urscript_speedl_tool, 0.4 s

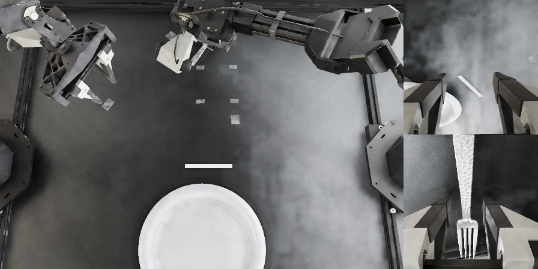R 30 782 489, 22 94 27, -82 2 57, 28. L -180 641 288, 30 94 -17, 51 -1 86, 42. Camera 796, 1 96 29, 100 -1 0

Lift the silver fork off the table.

speedl(in_tool([-0.001, -0.001, 0.000, -0.01, 0.01, 0.02]), a=5) # right
rq_move(255) # right
speedl(in_tool([0.000, 0.000, 0.000, 0.00, 0.00, 0.00]), a=5) # left
rq_move(87) # left
